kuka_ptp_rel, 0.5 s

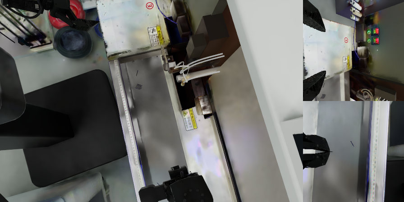R joints -29 -60 52 -82 75 -58 36, 320 -394 34, 0 0 -100, 6 100 0, 0. L joints 60 9 5 -145 5 25 -5, 268 219 179, 81 -14 -57, -17 -99 1, 95. Camera 280 -243 887, 6 15 -99, 94 -34 0

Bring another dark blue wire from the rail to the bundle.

R: PTP_REL {A1 0.17, A2 -0.06, A3 -0.29, A4 -0.20, A5 -0.20, A6 -0.04, A7 0.22}
R: GRIP(0.0)
